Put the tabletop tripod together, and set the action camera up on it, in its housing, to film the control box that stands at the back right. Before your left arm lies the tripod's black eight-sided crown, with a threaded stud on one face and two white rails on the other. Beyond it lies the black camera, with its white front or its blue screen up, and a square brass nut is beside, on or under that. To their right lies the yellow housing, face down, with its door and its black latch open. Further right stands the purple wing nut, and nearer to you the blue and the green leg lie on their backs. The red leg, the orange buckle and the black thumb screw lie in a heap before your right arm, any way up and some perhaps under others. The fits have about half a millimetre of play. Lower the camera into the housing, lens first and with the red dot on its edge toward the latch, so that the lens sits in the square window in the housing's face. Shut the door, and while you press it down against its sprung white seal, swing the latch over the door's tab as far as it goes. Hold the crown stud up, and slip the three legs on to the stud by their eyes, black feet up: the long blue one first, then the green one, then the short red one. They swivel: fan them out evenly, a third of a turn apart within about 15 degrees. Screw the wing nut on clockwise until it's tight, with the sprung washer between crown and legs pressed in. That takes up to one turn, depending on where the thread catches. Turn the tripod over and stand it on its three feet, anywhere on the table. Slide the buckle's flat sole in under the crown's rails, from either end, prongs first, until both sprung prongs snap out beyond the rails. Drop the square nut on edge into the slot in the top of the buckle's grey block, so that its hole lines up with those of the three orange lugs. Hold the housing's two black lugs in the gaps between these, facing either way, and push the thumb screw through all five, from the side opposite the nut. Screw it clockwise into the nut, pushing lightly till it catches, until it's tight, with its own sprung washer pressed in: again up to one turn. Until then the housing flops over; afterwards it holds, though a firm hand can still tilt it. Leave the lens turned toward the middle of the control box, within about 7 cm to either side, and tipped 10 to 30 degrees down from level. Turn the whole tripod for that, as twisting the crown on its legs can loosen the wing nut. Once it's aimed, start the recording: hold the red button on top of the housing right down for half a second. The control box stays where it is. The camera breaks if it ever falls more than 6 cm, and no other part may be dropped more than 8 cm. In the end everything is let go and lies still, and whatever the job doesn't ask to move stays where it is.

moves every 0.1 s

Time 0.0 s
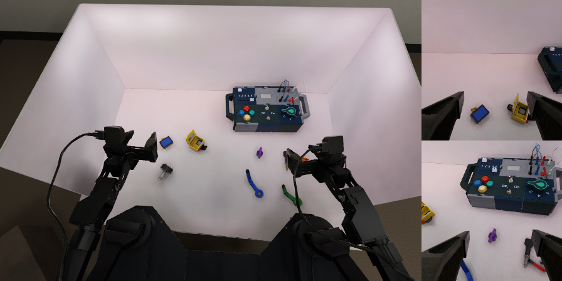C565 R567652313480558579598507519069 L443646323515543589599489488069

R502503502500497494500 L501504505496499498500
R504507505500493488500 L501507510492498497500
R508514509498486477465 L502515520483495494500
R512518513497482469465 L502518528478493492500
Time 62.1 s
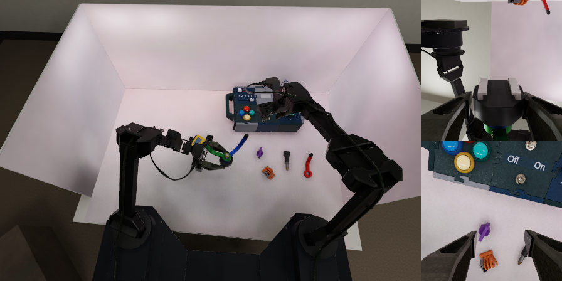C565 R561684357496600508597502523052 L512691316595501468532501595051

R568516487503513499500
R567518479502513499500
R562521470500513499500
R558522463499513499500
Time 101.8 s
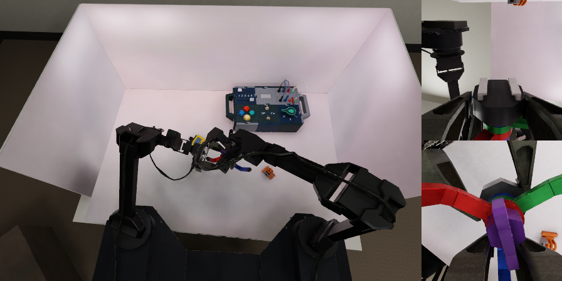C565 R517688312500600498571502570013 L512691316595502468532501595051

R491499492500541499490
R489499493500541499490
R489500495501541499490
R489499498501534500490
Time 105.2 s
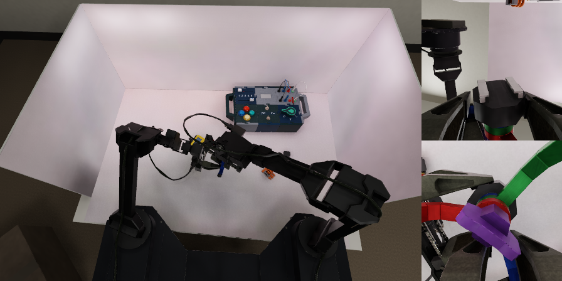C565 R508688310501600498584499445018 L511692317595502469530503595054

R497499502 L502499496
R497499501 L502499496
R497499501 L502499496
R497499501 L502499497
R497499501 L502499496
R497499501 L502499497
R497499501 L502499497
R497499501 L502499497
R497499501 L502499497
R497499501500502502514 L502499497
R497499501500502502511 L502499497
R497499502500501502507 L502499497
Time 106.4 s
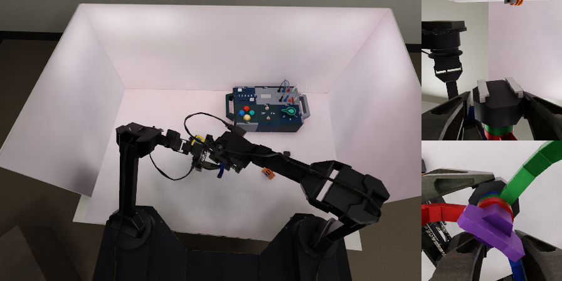C565 R507689310499600497581499442028 L512692317595501470530499595054

R499499503 L500500498
R499499503501497500500 L500500498
R499499503501497500500 L500500498
R499491503
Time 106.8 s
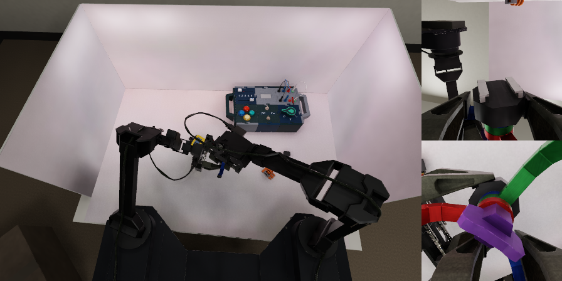C565 R507688310499600497581499442028 L512692317595501469531500595054

R499483503 L501500498
R499468503
R499453503
R498442510505499505500 L499502500
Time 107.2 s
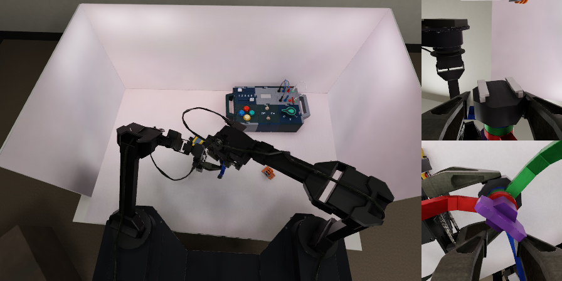C565 R507680310499600496582498442028 L513691315594501467533501594054

R499441515507500506500 L497502502
R502443532512502511514 L496501504
R506444547516504515514 L497501504
R522452558520507516508 L497501504
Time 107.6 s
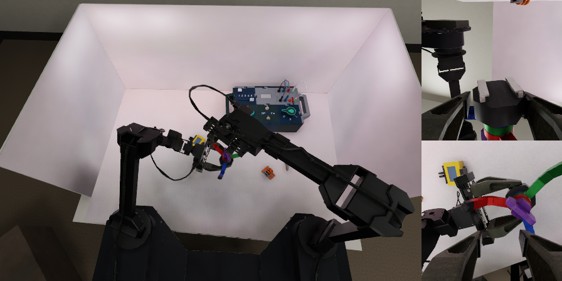C565 R506663321486598510578517440041 L512691315594501467533501594054

R535462559520509514500 L497500503
R551485546516509508500 L498500502
R562507533512509503500
R564528514506508498500
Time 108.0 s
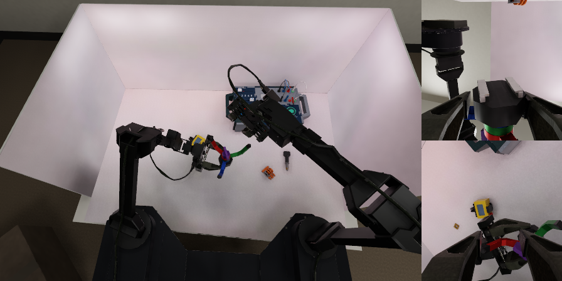C565 R523660336479593529567535435041 L512691316595501468532501595054

R563540502501507495500
R557549489496505493500
R554553482494504493500
R550555475492503492500
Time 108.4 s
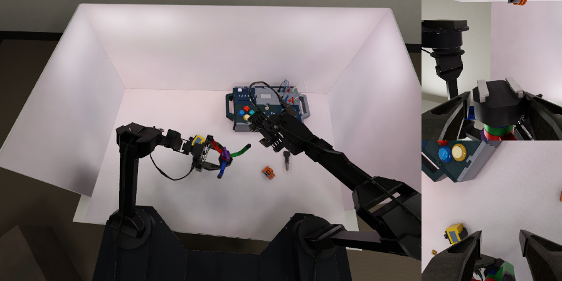C565 R541677333487596525564528428041 L512691316595501468532501595054

R547556471490503492500
R544557467487502492500
R542561463485501491500
R536560462485501492500 L501496498497499500490
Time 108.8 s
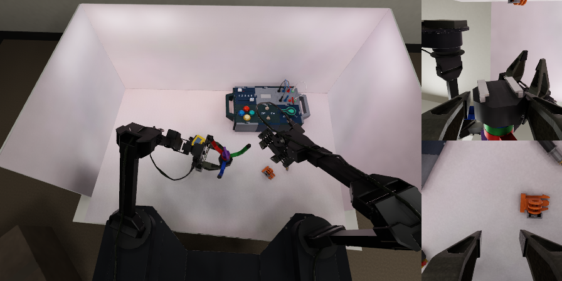C565 R554697322495599512562512422041 L512691316595501468532501595054

R532559463485501493500 L502491497494497500490
R522546474490500495500 L507473492482493501490
R514534483494499497500 L512456488471489502490
R508519490497498498500 L514449487464487500490
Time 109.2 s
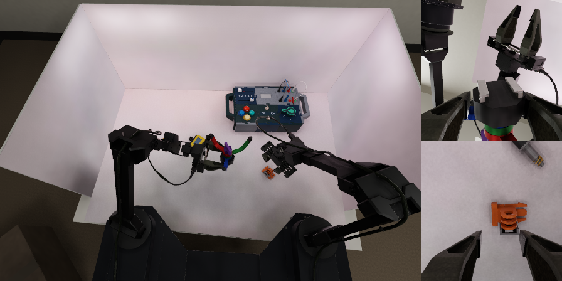C565 R560711316499600502560503420041 L514681314598497479521527594054

R506510491497498498500 L514450489460486498490
R506504493498498498500 L511456495458486495490
R506503493498498499500 L508460499458486493490
R505503493498498499500 L506467503458487491490
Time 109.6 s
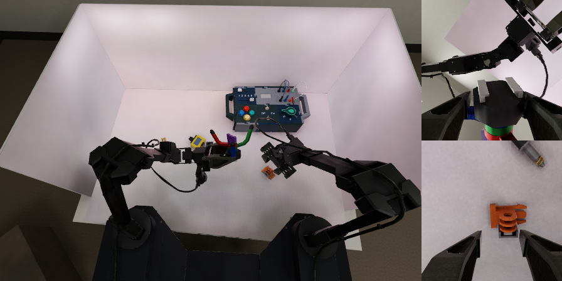C565 R560712315499600502561502421041 L517665313599487501509571570054

R506503493498498499500 L504472506457489490490
R504502495 L503479509457490488490
R503501496 L502485512458491486490
R502500498 L502494515458492485490
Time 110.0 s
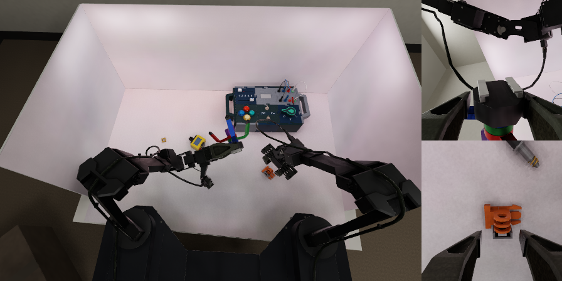C565 R561713314500600500562501421041 L518657317595479523515596524054

L502500516458492484490
L503508518458492484490
L504515520458493484490
L505526521458493483490
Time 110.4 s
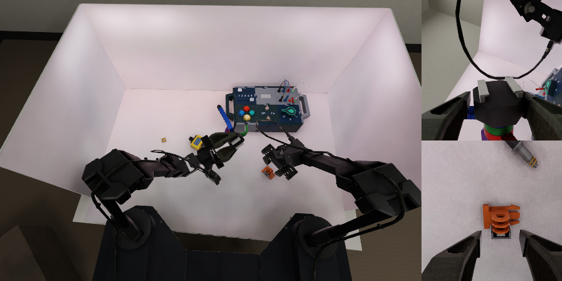C565 R561713314500600500562500422041 L519659324587479544534591475054

L507531523459492482490
L509535525461491481490
L510539525461491480490
L512545525463490478490
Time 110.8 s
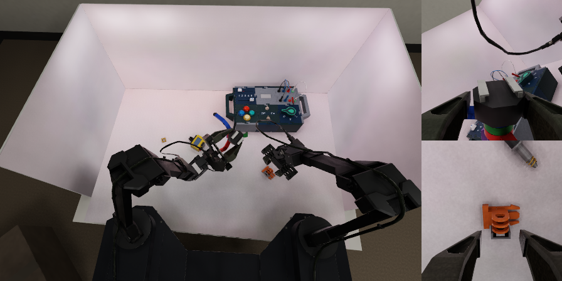C565 R561713313500600500562500422041 L520671333576487563558557441054

L513550524464489477490
L516553522467489476490
L518556522469488476490
L516552515479491483490
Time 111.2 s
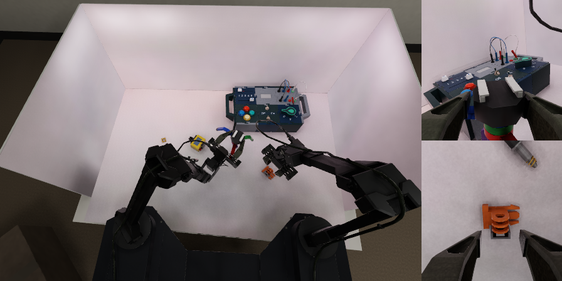C565 R561713313500600500562500422041 L524690342563497578577511437054

L512547509487495489490
L508533504495498494490
L506521501
L506510499
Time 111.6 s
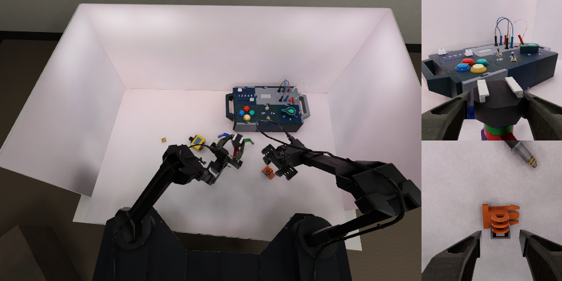C565 R561713313500600500562500422041 L525701344559500581581500441054

L507504498
L507500497
L507499497
L506499497
L506499497
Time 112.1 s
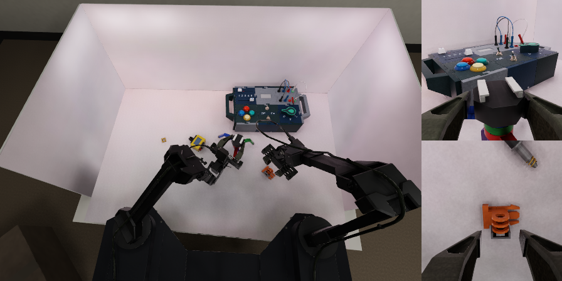C565 R561713313500600500562500422041 L526702344559499581581500441054

L504500498
L504500498
L502501499
hold
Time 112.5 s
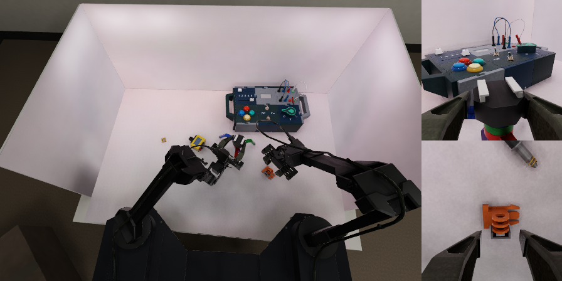C565 R561713313500600500562500422041 L527702343560499580580500440054

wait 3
R500506500 L500501501500502500490
R500511499 L500502501501504501490
R501518499 L500504501501506501490
R501520498 L498505503501506501490
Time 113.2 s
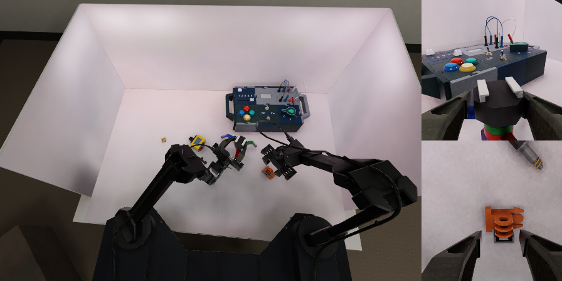C565 R561716314499600501562502422041 L528703342565499576576501435054

R501519497 L497504504501506500490
R501516497 L498503504502505500490
R502514496 L498503503502504500490
R501510496 L498502502
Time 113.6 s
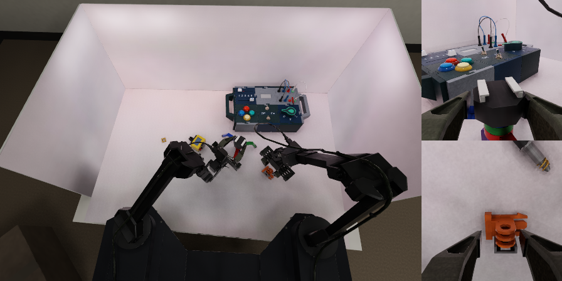C565 R561720315499600502562502422041 L528704343570497571571502430054

R501510497 L498501502500502500490
R501511497 L499502502500502500490
R501512497 L498503503501502500490
R501511497 L497502503501502500490
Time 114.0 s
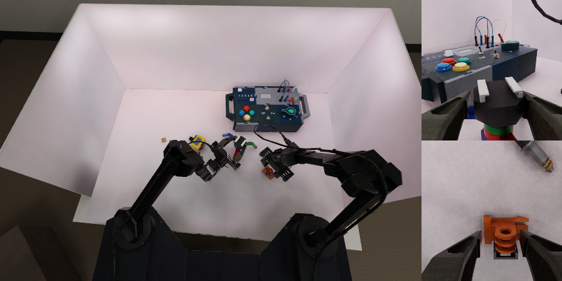C565 R561722314499600501562501422041 L528704343572496569569503428054

R501508497 L498501502
R501506497 L498501501
R501504497 L498501502
R501504497 L498501502
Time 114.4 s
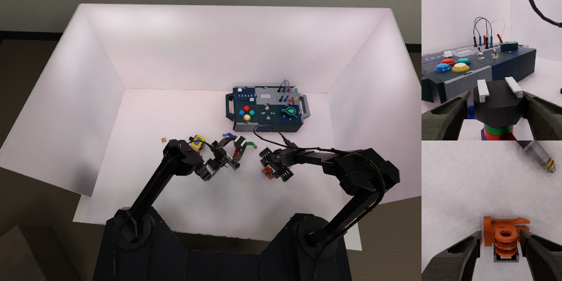C565 R561723314499600501562502422041 L528705343573496568568503427054

R501504497 L498501501
R501504497 L498501501
R501503498 L498501501
R501501499
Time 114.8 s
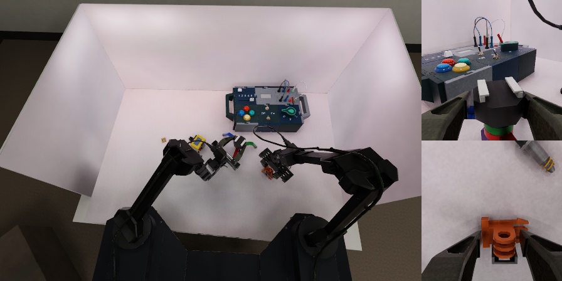C565 R561724314500600500562500422041 L528705343573496568568503427054

hold
hold
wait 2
R500500500500500500470
R500500500499500500470
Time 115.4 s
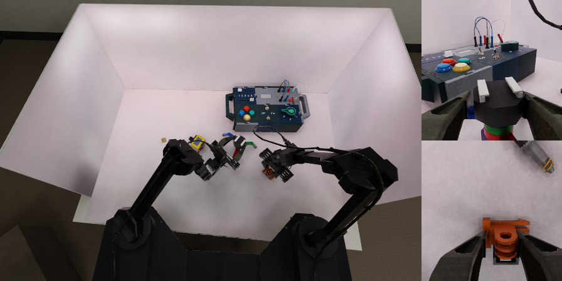C565 R561724314500600500562500422029 L528705343573496568569503427054

R500500500499500500482
R500500500500500500485
R499500501500500500485
R499500501500500500485
R499494501
R499487501
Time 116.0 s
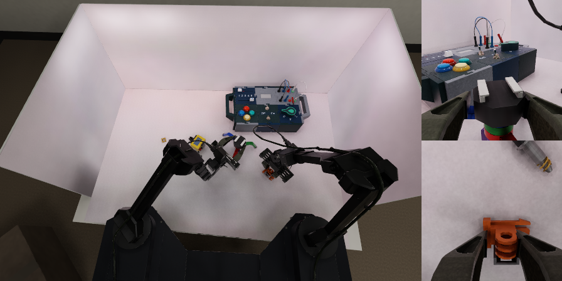C565 R562724313500600498562499422028 L528705343573496568569503427054

R494474511502505500490
R489462523505511501490
R479457541506522503490
R471455553507531503490
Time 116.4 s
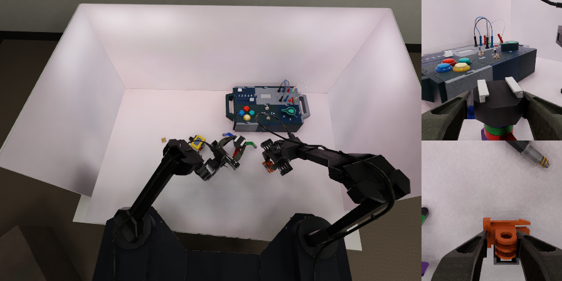C565 R559713322499600501544501410028 L528705343573496568569503427054

R465455558506538503490
R462455558505540504490
R463459552502541503490
R464463546500543502490
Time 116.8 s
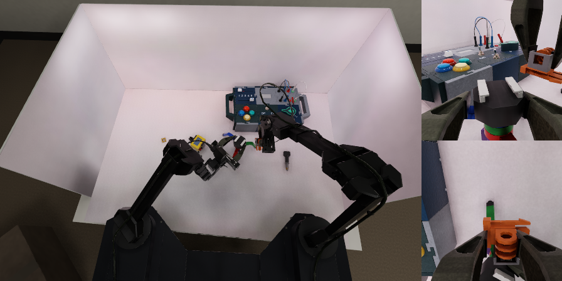C565 R548699341498600505491505401028 L528705343573496568569503427054

R465468537497543501490
R467471532496542500490
R473486521497533499490
R478500512498524499490
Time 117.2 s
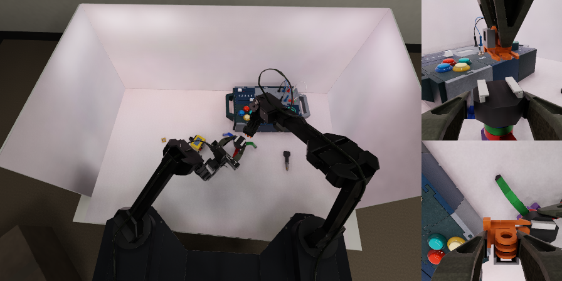C565 R539694351500600500444500417028 L528705343573496568569503427054

R485508505499513500490
R490510502500505500490
R493504502
R494499502
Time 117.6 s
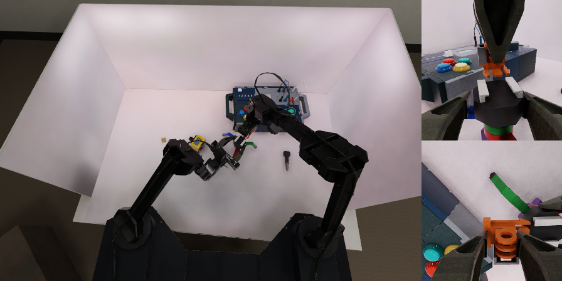C565 R537698351501600498437499422028 L528705343573496568569503427054

R494495502
R494495501
R495495502
R495495501
R495495502
